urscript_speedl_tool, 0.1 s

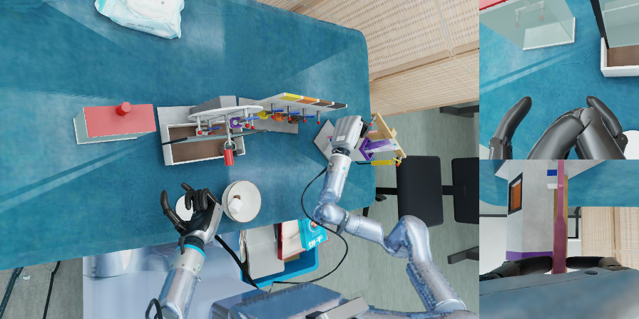R 856 636 139, 90 43 3, -4 1 100, 13, tips -5 100 107, -24 111 137, -25 80 84, -39 82 69, -57 80 61. L 281 676 -26, -47 75 46, 88 42 21, 56, tips 32 86 125, 57 131 143, 46 80 85, 53 84 62, 67 80 48. Camera 797, 55 83 6, 83 -55 0

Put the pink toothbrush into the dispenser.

speedl(in_tool([-0.001, 0.059, -0.006, 0.00, 0.00, 0.00]), a=5) # right
rq_move(255) # right
set_thumb([0.000, 0.000, 0.000]) # right
set_index([0.000, 0.000, 0.000]) # right
set_middle([0.000, 0.000, 0.000]) # right
set_ring([0.000, 0.000, 0.000]) # right
set_little([0.000, 0.000, 0.000]) # right
speedl(in_tool([0.000, 0.000, 0.000, 0.00, 0.00, 0.00]), a=5) # left
rq_move(103) # left
set_thumb([0.000, 0.000, 0.000]) # left
set_index([0.000, 0.000, 0.000]) # left
set_middle([0.000, 0.000, 0.000]) # left
set_ring([0.000, 0.000, 0.000]) # left
set_little([0.000, 0.000, 0.000]) # left
